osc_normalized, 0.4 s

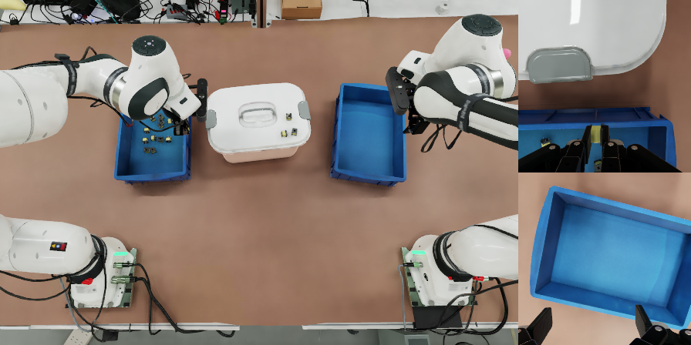R 373 -393 239, 1 0 -100, 99 11 1, 90. L 380 258 173, -3 1 -100, -100 -4 3, 16. Camera -87 23 1040, 35 0 -94, 0 -100 -1

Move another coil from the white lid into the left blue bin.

[0.000, 0.000, 0.000, 0.000, 0.000, 0.000, -1.00, 0.025, 0.430, -0.422, -0.008, 0.003, 0.001, 1.00]
